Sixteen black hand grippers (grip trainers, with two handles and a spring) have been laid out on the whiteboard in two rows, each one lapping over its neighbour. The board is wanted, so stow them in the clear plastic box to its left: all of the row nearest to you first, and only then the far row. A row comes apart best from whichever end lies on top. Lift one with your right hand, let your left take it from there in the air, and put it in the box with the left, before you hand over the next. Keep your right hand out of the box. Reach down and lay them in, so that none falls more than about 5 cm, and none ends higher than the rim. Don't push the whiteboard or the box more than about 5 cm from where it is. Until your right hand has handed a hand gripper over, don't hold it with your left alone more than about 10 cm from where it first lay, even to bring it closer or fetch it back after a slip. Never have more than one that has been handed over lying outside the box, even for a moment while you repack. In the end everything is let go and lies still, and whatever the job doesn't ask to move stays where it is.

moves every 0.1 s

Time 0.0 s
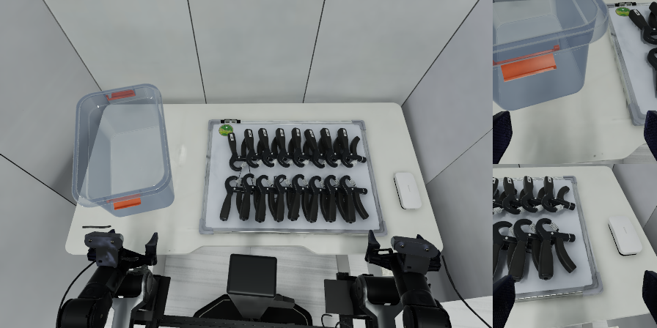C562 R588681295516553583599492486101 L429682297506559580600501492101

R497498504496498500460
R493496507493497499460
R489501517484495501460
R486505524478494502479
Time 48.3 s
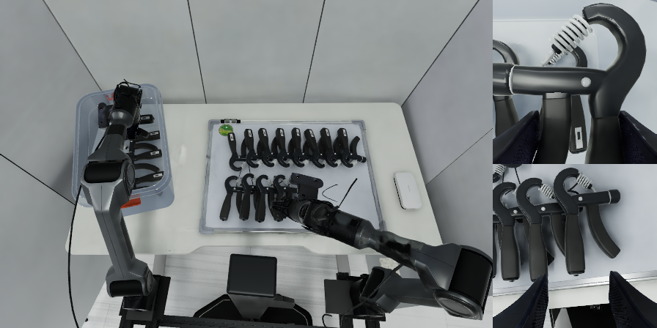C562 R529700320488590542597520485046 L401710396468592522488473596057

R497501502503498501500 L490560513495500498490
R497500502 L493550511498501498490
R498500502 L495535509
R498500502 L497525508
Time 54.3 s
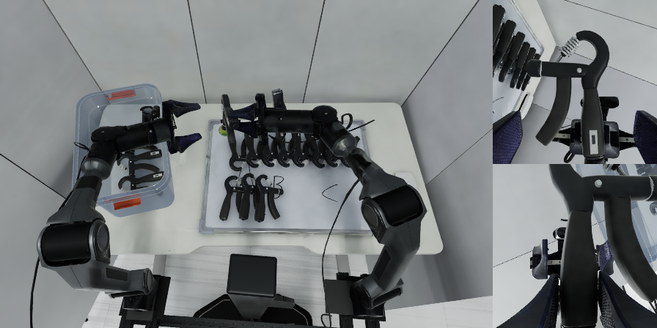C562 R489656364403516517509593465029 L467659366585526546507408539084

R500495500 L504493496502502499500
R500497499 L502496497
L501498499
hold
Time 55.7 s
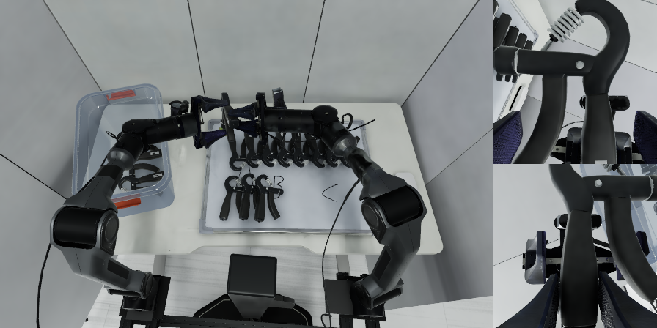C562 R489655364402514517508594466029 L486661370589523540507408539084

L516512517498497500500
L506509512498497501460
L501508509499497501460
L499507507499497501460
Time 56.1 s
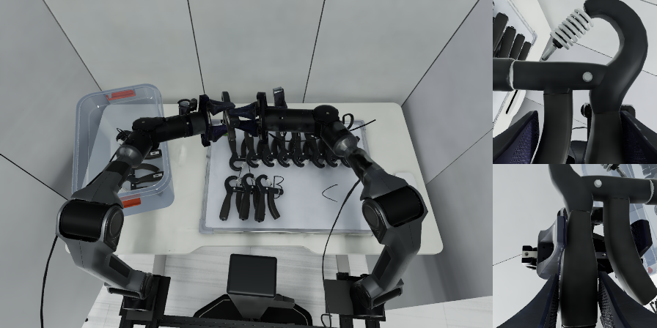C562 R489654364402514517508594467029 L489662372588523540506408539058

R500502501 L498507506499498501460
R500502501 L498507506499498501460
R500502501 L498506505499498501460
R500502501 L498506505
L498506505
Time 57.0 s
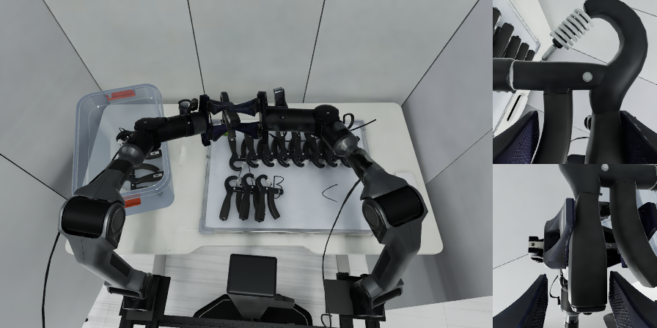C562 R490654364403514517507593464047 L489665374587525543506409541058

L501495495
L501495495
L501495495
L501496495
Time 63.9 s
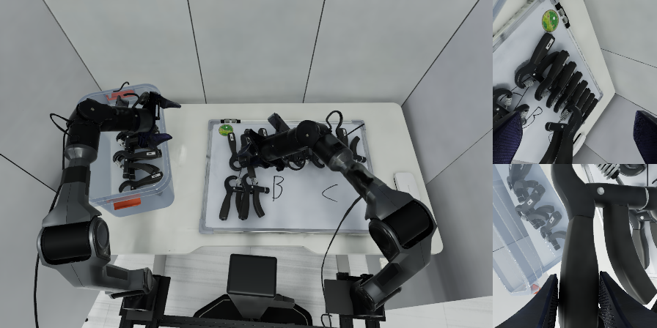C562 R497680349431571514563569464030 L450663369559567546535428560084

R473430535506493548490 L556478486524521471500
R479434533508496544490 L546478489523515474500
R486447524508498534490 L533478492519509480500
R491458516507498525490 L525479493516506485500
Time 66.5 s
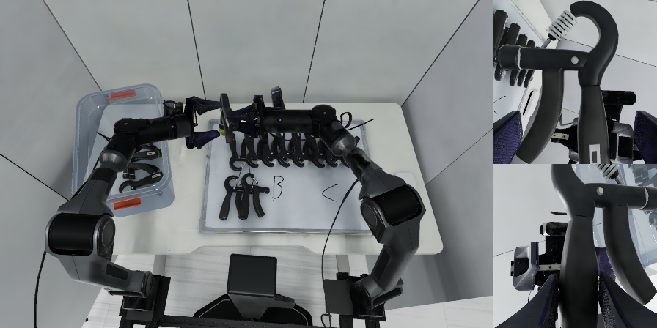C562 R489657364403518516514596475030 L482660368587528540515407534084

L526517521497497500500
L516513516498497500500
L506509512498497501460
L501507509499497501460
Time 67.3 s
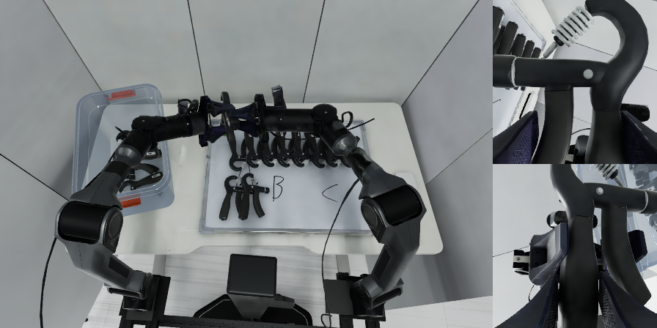C562 R489656364403518517514596476030 L489663371587529540514408536059

L498505505
L498504504
R499501499499500500518 L498504504
R499501499499499500518 L498504503
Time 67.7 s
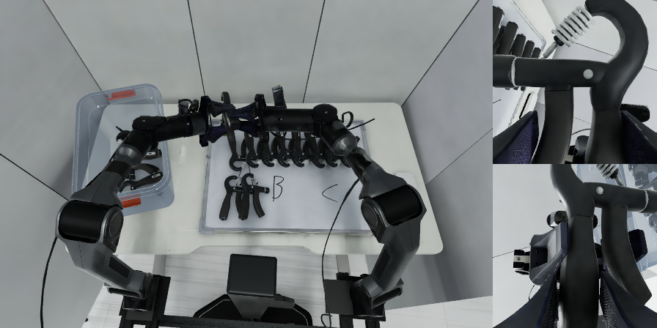C562 R489656365403518517513596475038 L489664372586529541514408536059

R499500499500499500515 L498503503
L500498499
L501496495
L501496496
L501496496
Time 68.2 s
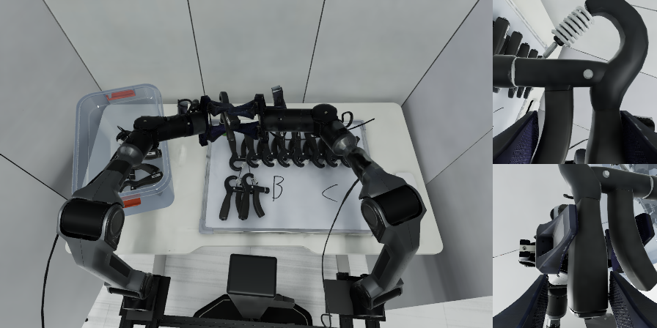C562 R489656364403518517513596474047 L488666374585530543514408537059

L501496496
L501496496
R504501500 L496496495
R507501500 L490494494500500501490
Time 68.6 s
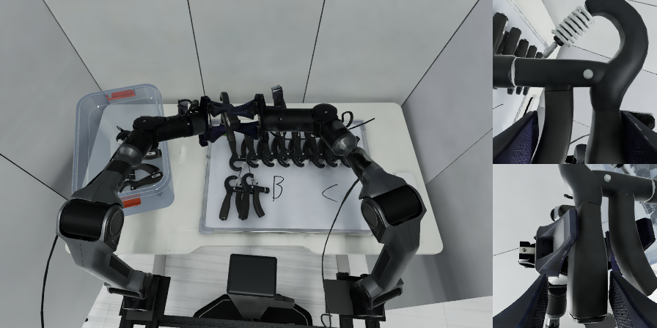C562 R489656364403518516513596476047 L488665373586530542514408536059

R513503496499500497500 L474493490497498505490
R518505492498501495500 L461493487495496510490
R522514485496501487500 L442496484489490518490
R522522479494501481500 L430498483485486525490
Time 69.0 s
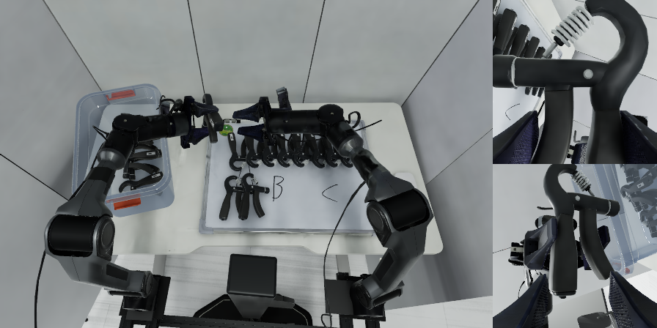C562 R493657361404525515520595474047 L474662369579542544523413543059

R520536471493503472500 L420501484482477530490
R518546466493504466500 L414505486481471532490
R516554464496507462500 L413513488480465531490
R516558464499509460500 L413519489479462531490
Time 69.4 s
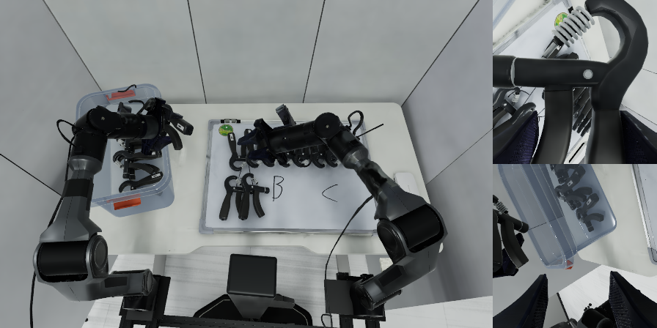C562 R498670347420559513553579468047 L449664363545575548534436568059

R518560466506510460500 L415526490480460530490
R520559467511509461500 L417529490481459530490
R519554469516506466500 L426533490484462528490
R518550471520502470500 L433537492485465527490
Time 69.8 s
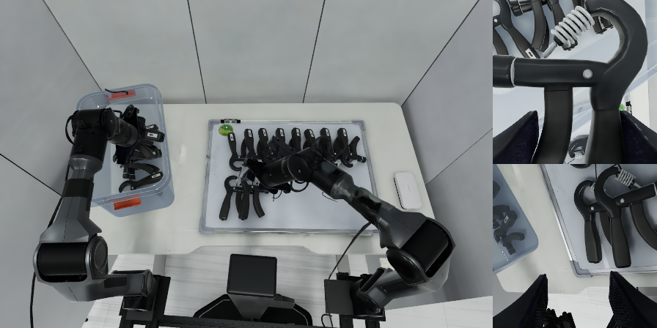C562 R503690333454586522581551471047 L424673358498592539517462591059

R514540477521499478500 L447551494484472521490
R510531481521496483500 L459563494481478517490
R505520488516495490500 L473575493479484509490
R502513492512496495500 L483582493478488504490
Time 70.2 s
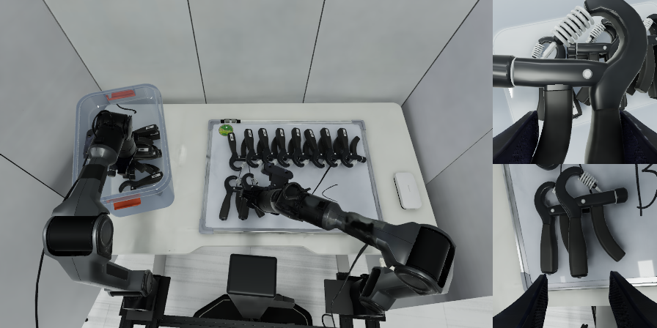C562 R506700325471589536592536484047 L412693355476596514498485599059

R500506497507497499500 L488582493480491500490
R499502500504499501500 L489579494482492500490
R499499501503499502500 L490567496487493500490
L493557498491495500490
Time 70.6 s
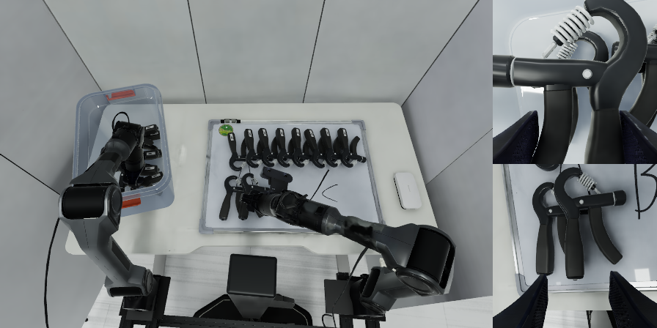C562 R507701325472588539592536486047 L410717352477597491490507599059

L494541500496497501490
L496531502
L496521502
L496515502
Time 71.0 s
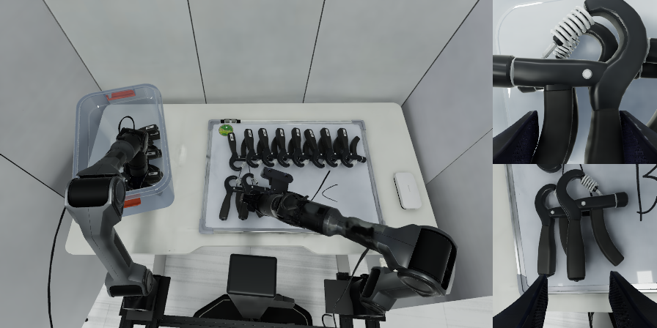C562 R507701325471587540592537487047 L410725352478597488488509599059

L496510502
L496508502
L495507501
L495506501
L496506501
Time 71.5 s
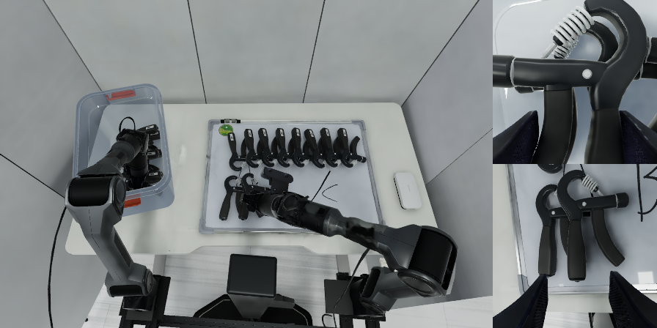C562 R506701325470587540592537487047 L410726352478597489488509599059

L496506501
L496505501
L498503501
L499502501
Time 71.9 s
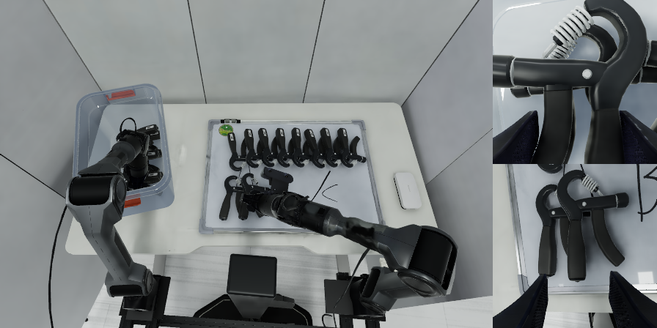C562 R506701325470587540592537487047 L409727352477597489488509599059

L499502500
hold
hold
hold
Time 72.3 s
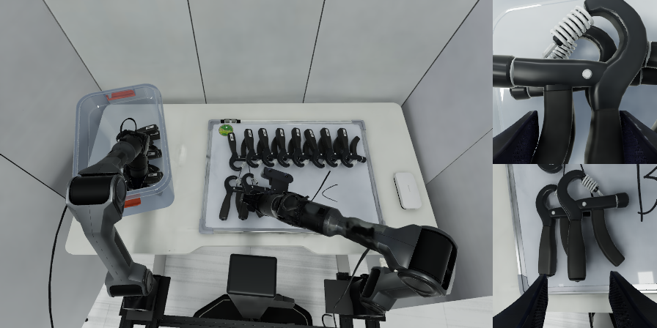C562 R506701325470587540592537487047 L409727352476596489488509599059

hold
R497507500500501498500 L500500500500500500519
R493514501501501496500 L500499500500500500519
R486530503502502492500 L500498500500500500514
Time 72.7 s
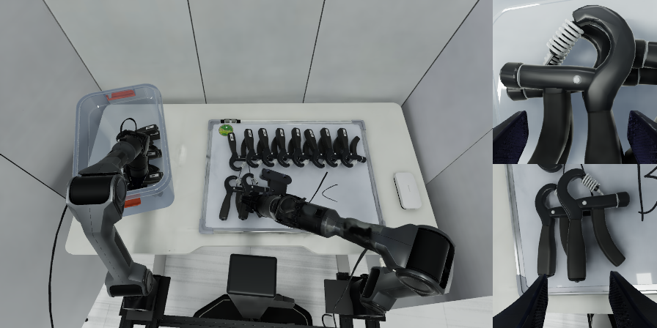C562 R506703325473587541593535487047 L409727352476597489488508599076

R480544505503502489500 L500497500
R475552508504502490500 L500494500
R474554511505501492500 L501491500
R479545513504501495500 L500481501501501500500
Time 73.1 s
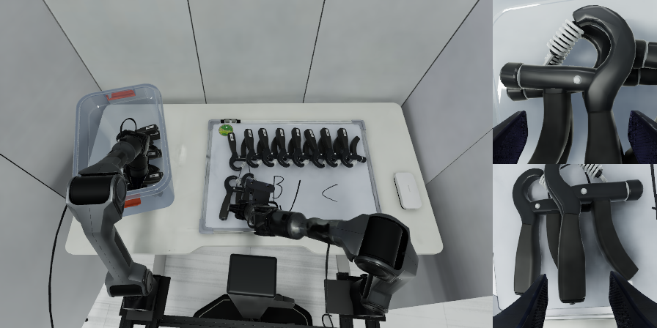C562 R499720327484588545596524487047 L408727352476597489488508599076

R484536513503500497500 L500471502502501500500
R489524511 L500456504506502500500
R493516509 L500445505509504500500
R496509507500501500460 L501435505513505501500
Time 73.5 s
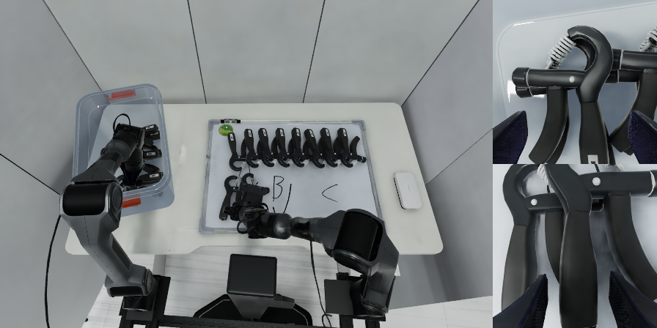C562 R496728329485587546597523488040 L408715354475597497491501600076

R497505505500501500460 L501429506516507501500
R498503505500501500468 L502426506518507501500
R499503504500501500472 L502425506519508501500
R499498504500501500472 L507429505518510498500
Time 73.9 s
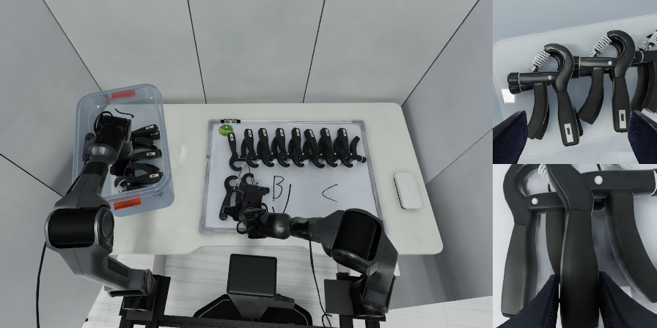C562 R496728329484587546597523488029 L407693357474595518499481598076

R500492504500501500472 L513433504517512495500
R501479504 L524442503515516490509
R502467503500502501490 L533448503515519486509
R504451508495506505490 L544454504515524481500
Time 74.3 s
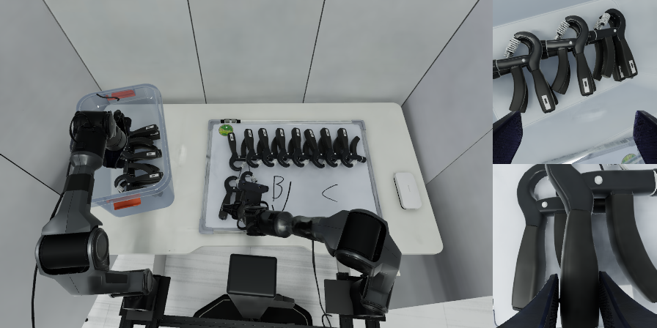C562 R495723329483588545596525488029 L413676358488593536511465593084

R505442513490510508490 L552457505515528478500
R503437520481511516490 L557460506516531477500
R499436523475510522490 L560461505518533476500
R494432528474505532490 L561465505519533476500
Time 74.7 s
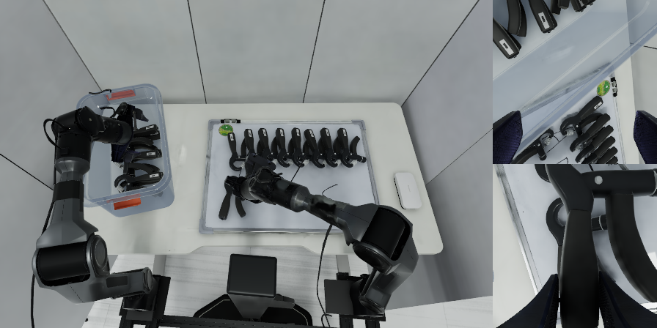C562 R496706336475591533589535471029 L427668360520586546525450583084

R488429529475501539490 L562468504520532475500
R485425531481496544490 L564475503519531473500
R482423531487493548490 L564481502519530472500
R482424531494492550490 L563485503519526470500
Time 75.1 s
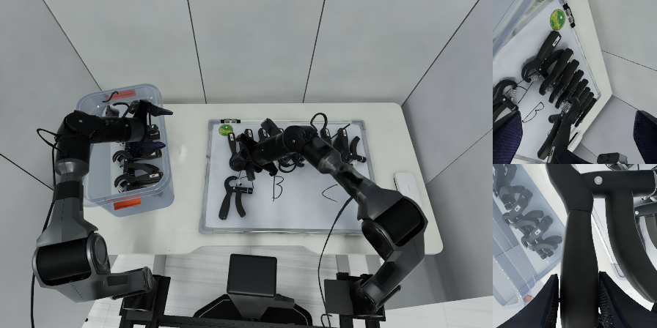C562 R493682349431572513561567458029 L448662362562562548529425559084

R483426531498492551490 L561489505518523469500
R487433530503494547490 L551489505517517472500
R491437528506496543490 L544488505516513475500
R495450521506498533490 L532488504513508481500
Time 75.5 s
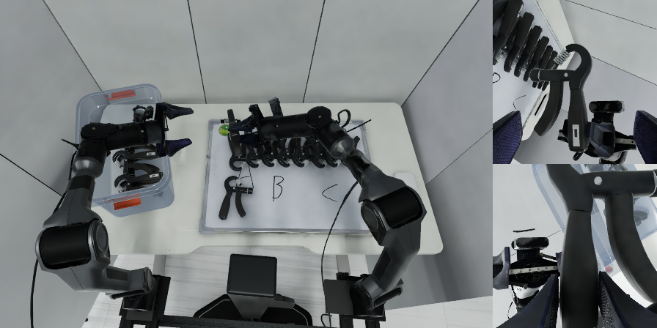C562 R489664361406532513524589460029 L463662364584535542514411544084

R497460514506499525490 L524488503510505486500
R498473506504498515490 L515489501507503491500
R499482501503498509490 L509490499505502495500
R499487498502498506490 L506491498504502497500
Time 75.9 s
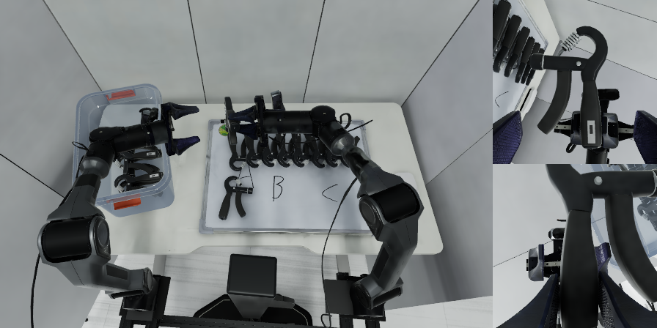C562 R489659364403518515512592463029 L466661365587526542508409540084

R499489498502498505490 L505491498503502497500
R499489497501498504490 L505491498503502497500
R499490497501498504490 L505491498503502498500
R500492498501498503490 L505493498502502498500
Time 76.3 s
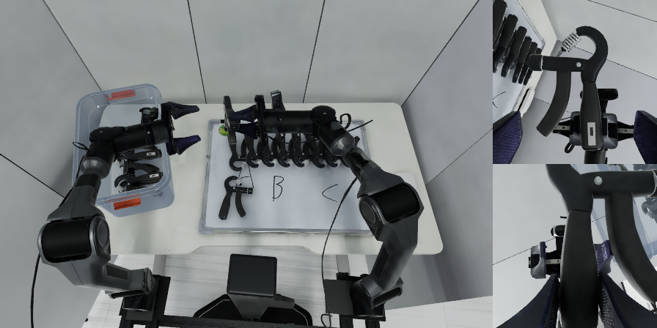C562 R489658364402516514510593464029 L467661365587524542507408539084

R500493499 L504495498
R500496500 L502496498
L501497499
L500498500
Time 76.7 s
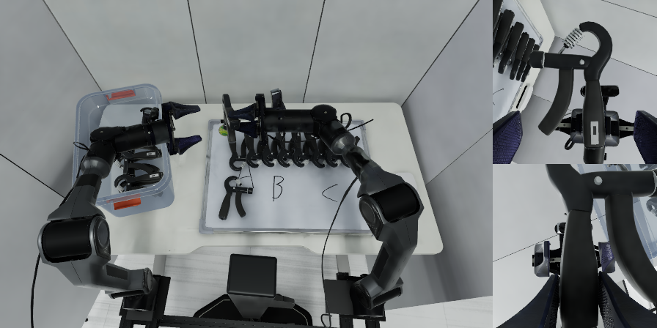C562 R489656364402514513509593465029 L468660364588523541506408538084

hold
hold
L508500504
L516502508500499499500
L531506516
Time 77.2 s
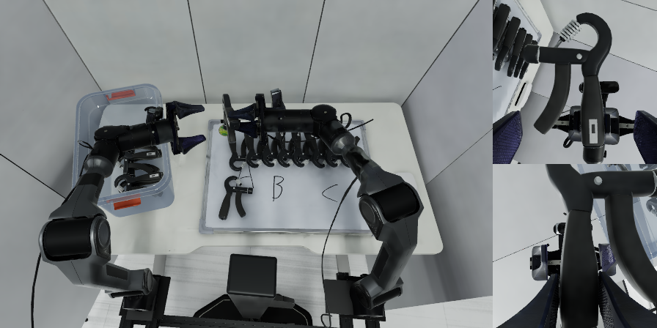C562 R488656364402514513509593465029 L470659364589522540506407537084

L540511523499497498500
L543513526499496499500
L541513525499496499500
L529510520499496500500
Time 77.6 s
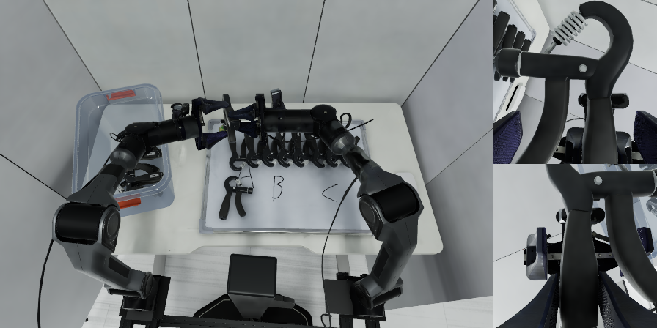C562 R488656364402514513509593465029 L485663370589521540504408538084

L518507515499496501500
L507505510500497501460
L501503507500497501460
L498503505500498501460
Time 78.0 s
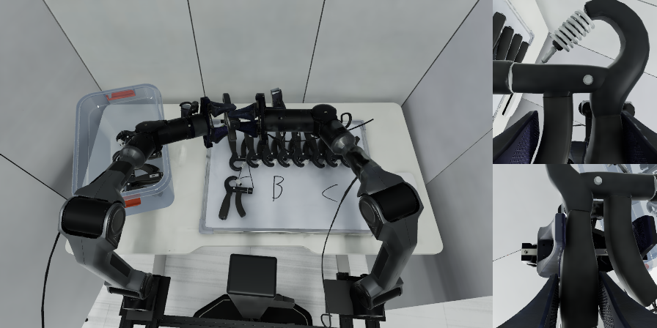C562 R489656364402514513509594466029 L490664372589521541503408539058

L498502504500498501460
L498502504500498501460
L498502504500498501460
L498502504
L498502504
R500500499499500500519 L498502503
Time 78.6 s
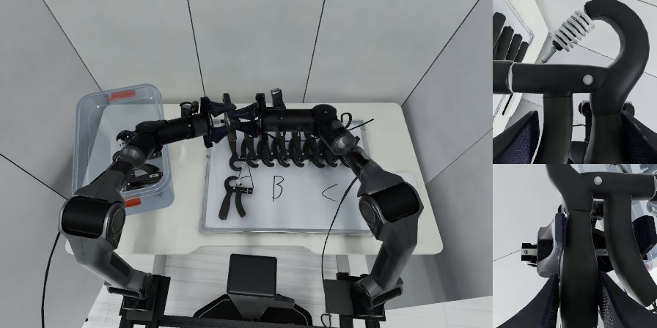C562 R489656364402514513509594466030 L490664373589521541503408539058

R500500500499500500519 L499502502
R500500500499500500516 L499501502
L501498498
L502496496
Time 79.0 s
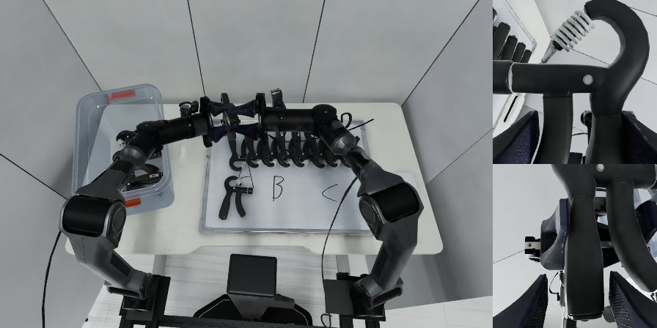C562 R489656364402514513508593464047 L489666374587522544504408540058

L501496496
L501496496
L501496497
L501497497
R504500499 L495496497
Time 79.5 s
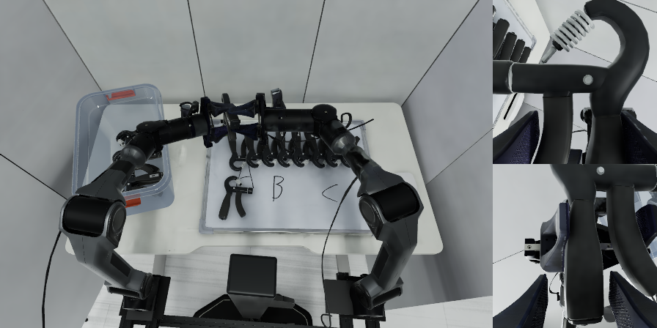C562 R489656364402514513508593464047 L490665374588522542504408539058

R507500499 L490496496500500501490
R511502496500499497500 L476496497497499505490
R515504493500498495500 L464497499495498508490
R514512486498496488500 L447500504490494516490
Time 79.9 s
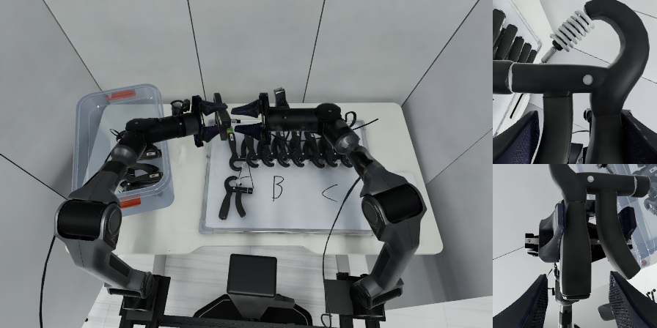C562 R491656363402516512511593465047 L482664374586527542508410542058

R512520480496494483500 L435501509487490522490
R505531473494493474500 L424503515483482527490
R499537470494493468500 L417506519481476531490
R494541468496495463500 L414509522480470531490
